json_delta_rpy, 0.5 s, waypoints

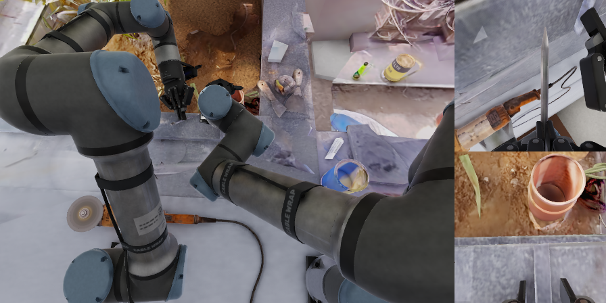R 486 53 67, 34 0 -94, 2 -100 0, 36. L 460 179 140, -86 -26 -44, 1 -86 50, 6. Camera 101 -3 780, 36 4 -93, 7 -100 -2

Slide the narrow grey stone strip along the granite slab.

{"right": {"position": {"x": 0.1, "y": -0.8, "z": -8.5}, "rotation": {"roll": -0.1, "pitch": 0.0, "yaw": 0.1}}, "left": {"position": {"x": -0.4, "y": -0.2, "z": -0.8}, "rotation": {"roll": 0.0, "pitch": 0.1, "yaw": 0.0}, "grip": 0.00}}
